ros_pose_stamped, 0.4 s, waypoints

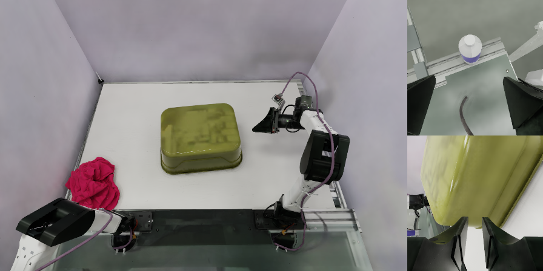R 346 -233 149, 31 89 -33, 40 -44 -80, 19. L -459 483 199, -80 30 -51, 36 93 -1, 94. Camera -160 -10 949, 51 0 -86, -2 -100 -1
right_pose: {position: {x: 0.3458, y: -0.2332, z: 0.1489}, orientation: {x: -0.811, y: -0.088, z: -0.248, w: 0.523}}
right_gripper: {position: 0.0187}
left_pose: {position: {x: -0.4589, y: 0.4827, z: 0.1992}, orientation: {x: -0.160, y: -0.855, z: -0.085, w: 0.486}}
left_gripper: {position: 0.0942}

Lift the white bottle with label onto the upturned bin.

right_pose: {position: {x: 0.3463, y: -0.2335, z: 0.1484}, orientation: {x: -0.812, y: -0.087, z: -0.244, w: 0.523}}
right_gripper: {position: 0.0186}
left_pose: {position: {x: -0.4754, y: 0.4883, z: 0.1685}, orientation: {x: -0.164, y: -0.858, z: -0.088, w: 0.479}}
left_gripper: {position: 0.0946}
